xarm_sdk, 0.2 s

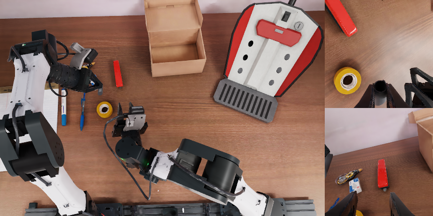R 324 137 112, 98 20 -10, 16 -94 -32, 33. L 382 217 153, 9 -60 -80, -37 -76 53, 12. Camera 18 25 913, 35 -1 -94, -3 -100 0
right.set_servo_cartesian([324.2, 136.8, 111.6, -107.1, -70.7, -62.3])
right.set_gripper_position(300)
left.set_servo_cartesian([382.0, 216.5, 152.7, 146.5, -16.7, -15.2])
left.set_gripper_position(112)

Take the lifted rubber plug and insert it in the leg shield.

right.set_servo_cartesian([328.7, 139.1, 121.6, -102.6, -69.8, -68.0])
right.set_gripper_position(311)
left.set_servo_cartesian([390.5, 183.4, 147.0, 139.4, -15.3, -12.5])
left.set_gripper_position(47)
